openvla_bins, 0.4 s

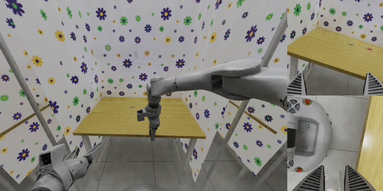R 52 268 687, -1 90 44, -14 -43 89, 42. L -243 234 485, -1 -6 100, 96 -29 -1, 119. Base. Camera 594, 1 -90 -44

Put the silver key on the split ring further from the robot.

128 128 128 128 128 128 90 128 128 128 128 128 128 253 143 133 129
